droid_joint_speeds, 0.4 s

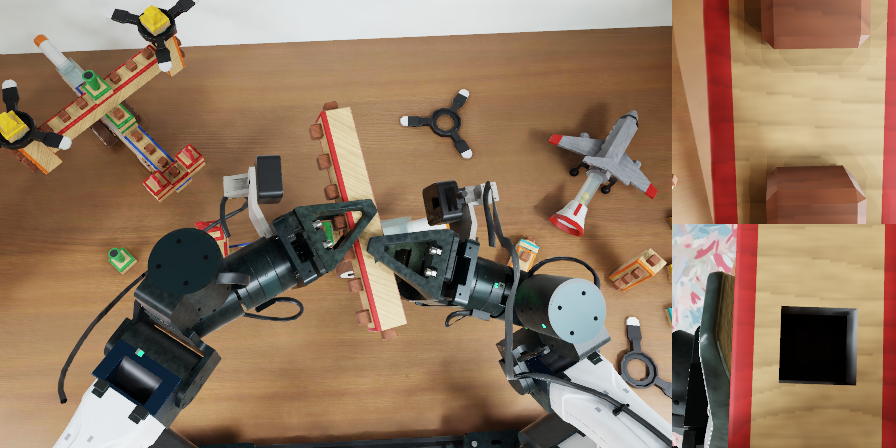R joints 26 56 23 56 -46 98, 206 -12 362, 25 93 28, 23 23 -95, 55. L joints -34 54 45 4 27 -70, 240 -1 372, 48 -87 -7, -22 -20 96, 32. Camera 30 27 893, 36 -1 -93, -5 -100 -1

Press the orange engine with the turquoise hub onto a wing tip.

[-0.08, -0.03, -0.06, 0.04, -0.05, 0.04, 0.42, 0.00, 0.00, 0.00, 0.00, 0.00, -0.04, 1.00]
